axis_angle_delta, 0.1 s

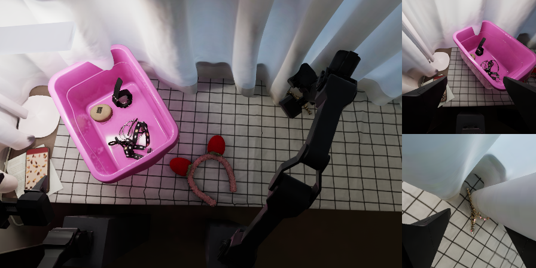R 496 -425 109, 44 0 -90, 58 -76 28, 74. L 153 231 339, 74 1 -68, 1 -100 0, 86. Camera 121 -125 859, 28 1 -96, 6 -100 0

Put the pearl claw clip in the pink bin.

right position: 1.5 -4.8 -1.7; rotation: -0.54 -0.55 0.64 6.7; gripper: 7.4
left position: 0.0 0.0 0.0
